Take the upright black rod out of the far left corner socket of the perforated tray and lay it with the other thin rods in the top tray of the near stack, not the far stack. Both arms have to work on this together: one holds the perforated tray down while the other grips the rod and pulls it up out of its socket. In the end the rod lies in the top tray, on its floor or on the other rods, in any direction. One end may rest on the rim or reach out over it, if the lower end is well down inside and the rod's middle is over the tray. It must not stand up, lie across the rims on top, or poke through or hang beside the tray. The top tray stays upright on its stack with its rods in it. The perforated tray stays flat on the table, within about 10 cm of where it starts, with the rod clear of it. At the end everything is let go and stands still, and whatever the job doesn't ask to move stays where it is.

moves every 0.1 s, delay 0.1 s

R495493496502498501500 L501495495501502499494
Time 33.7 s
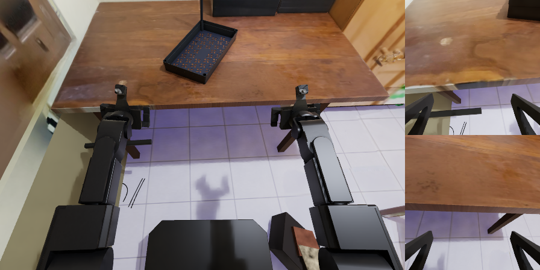C560 R573627352507553584599485501099e582605235 L435627351490552585599515502100e431605233

R488487492503496502500 L502489489501504498493
R479474483507493504491 L502478478503507497481
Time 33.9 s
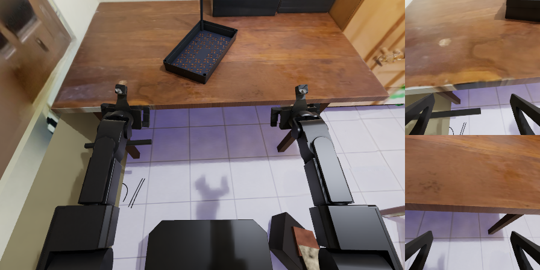C560 R572626352505552585599485503099e582605234 L436626350493552585599514500095e430605232

R475464478509491505491 L501471470505509496486
R473456474511490505488 L500464465506511496477
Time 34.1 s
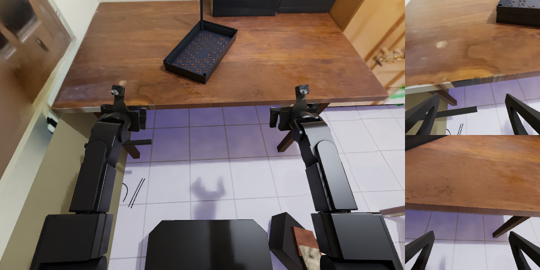C560 R568622348499549587599489508092e582606230 L437622346500550586599511494081e428605227

R473451474512489505494 L501460463506512496484
R473451473512489505490 L501457463507511497475
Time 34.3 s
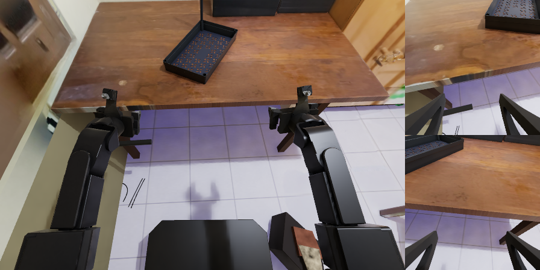C560 R562614343490543590599493515085e582606225 L438616338509547588599507486064e423603220

R473451473512489505493 L502457463507511497485
R472452473512489505489 L505459463506512496476
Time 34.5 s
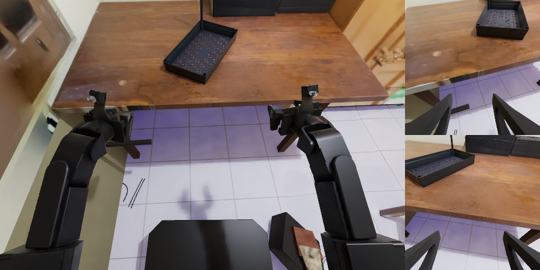C560 R556605338481535592598496522078e583605220 L439608331518543588597504478047e419601213

R472452473512489505493 L503460463506512497484
R471455473511489505491 L502462465506512497478
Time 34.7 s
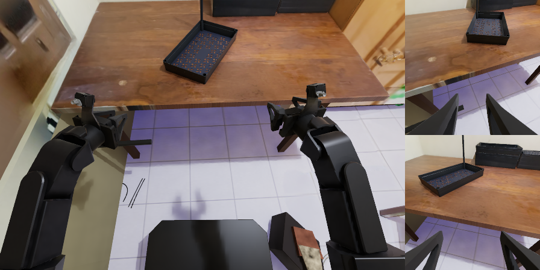C560 R551596333473527592596499529071e584605217 L441600324528539588595502469030e414597207

R472457474511489504494 L502465466505511497487
R478467479509491503494 L501474475504507499490
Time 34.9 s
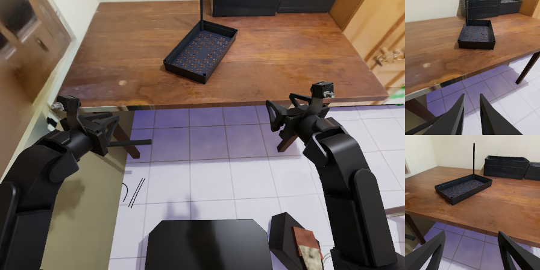C560 R546587328465519592593500536065e585604215 L442593317537535586592500461015e409593202

R485477484506494502500 L502481482503505499500
R491490491502497501500 L503490491502503498500
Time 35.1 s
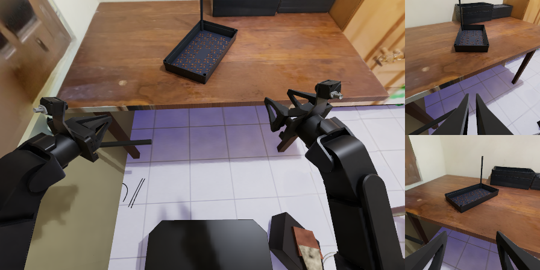C560 R542581325460513591591500540062e585604214 L442589313541532585590500457007e406590198

R495496495 L499496496
R498499497
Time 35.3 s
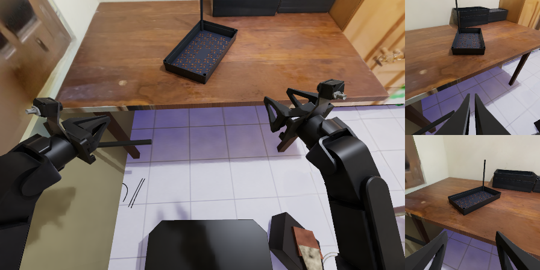C560 R541579324459511590591500542061e585604213 L442587312543530585589500455006e406590197

R498500498
R498500498
R498500498
R499500498
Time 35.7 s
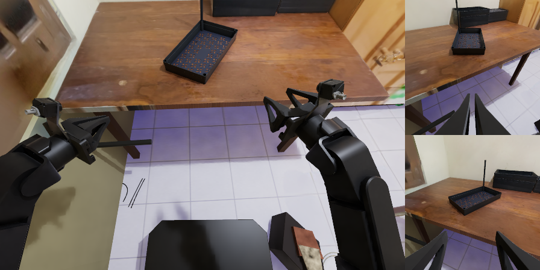C560 R541579324458511590591500542061e585604213 L442587311543531585589500455006e406590197

hold
hold
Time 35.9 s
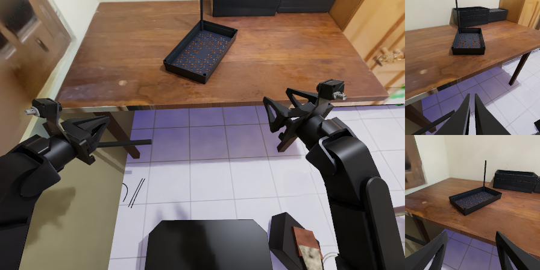C560 R540579324458511590591500542061e585604213 L442587311543531585589500455006e406590197

hold
hold
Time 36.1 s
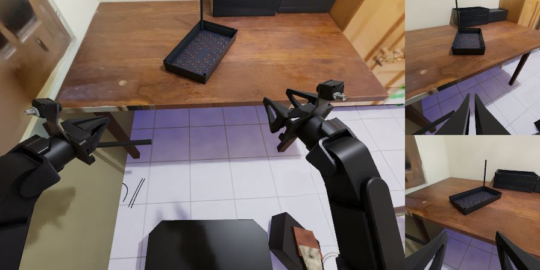C560 R540579323458511590591500542061e586604213 L442587311543531585589500455006e406589197

B505500499
B510500499
B515500500
B519500500
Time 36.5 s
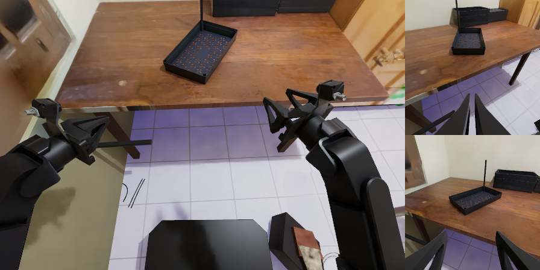C560 R540579323458511590591500542061e586604213 L442587311543531585589500455006e406589196

B520500500
B521500500
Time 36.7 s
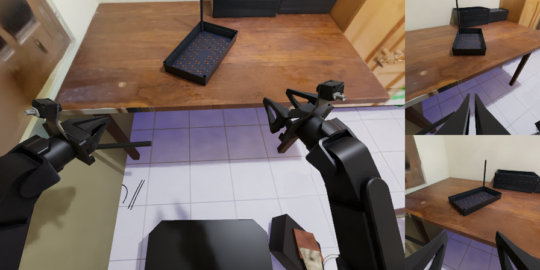C560 R540579323458511590591500542061e586604213 L442587311543531585589500455006e406589196

B520500500
B520500500
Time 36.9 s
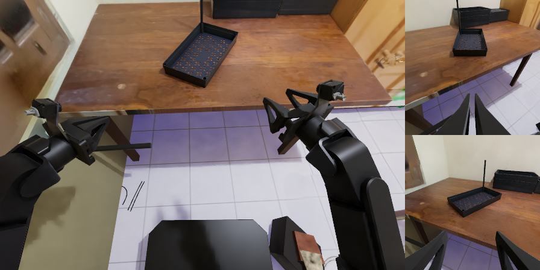C560 R540579323458511590591500542061e586604213 L442587311543531585589500455006e406589196

B520500500
B520500500
